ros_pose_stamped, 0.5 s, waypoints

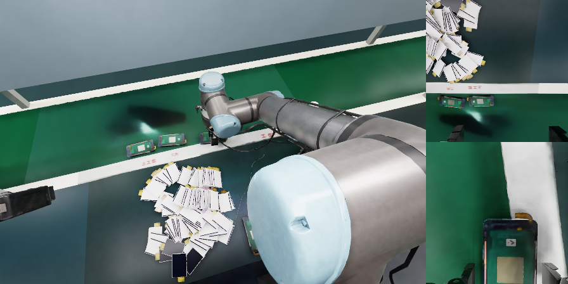R 651 -89 17, 0 0 -100, -99 13 0, 72. L 378 297 416, 46 -1 -89, 1 100 -1, 87. Camera 224 23 735, 48 -13 -87, -26 -97 0
right_pose: {position: {x: 0.6509, y: -0.0891, z: 0.0167}, orientation: {x: 0.660, y: -0.751, z: 0.002, w: 0.000}}
right_gripper: {position: 0.0723}
left_pose: {position: {x: 0.3779, y: 0.2971, z: 0.4164}, orientation: {x: 0.002, y: 0.971, z: -0.007, w: 0.239}}
left_gripper: {position: 0.0874}

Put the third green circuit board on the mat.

right_pose: {position: {x: 0.6494, y: -0.0895, z: 0.0142}, orientation: {x: 0.660, y: -0.751, z: 0.001, w: 0.001}}
right_gripper: {position: 0.0448}
